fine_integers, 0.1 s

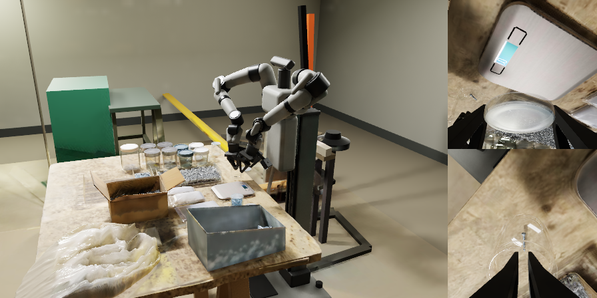R 225 -15 59, -11 3 -99, 71 70 -5, 8. L 246 155 123, 16 -30 -94, 87 49 0, 55. Camera 917 1698 831, -32 -88 -34, -94 34 0
22479,-1464,5895,-11732,-27959,201,813,24570,15464,12295,14244,24481,-2560,5452

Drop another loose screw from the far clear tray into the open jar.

22458,-1440,5898,-11706,-27962,193,1666,24570,15464,12295,14234,24471,-2534,4461
